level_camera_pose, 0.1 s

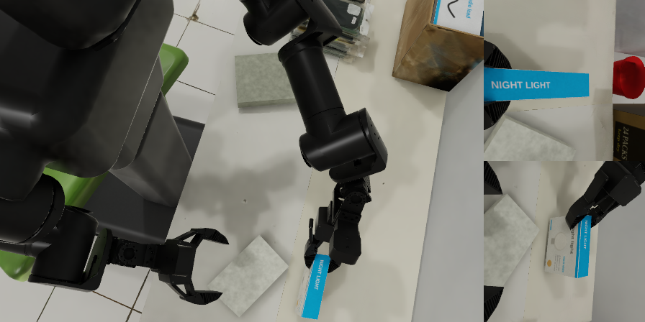R -29 845 10, 81 58 -10, -13 1 -99, 94. L 168 884 20, -18 79 -59, -96 -1 27, 27. Camera 969, 0 96 28, 100 0 0
R493711253581558490487501401094 L542721255482579441404499527027

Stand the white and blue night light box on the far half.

L542721255483579441404500528000
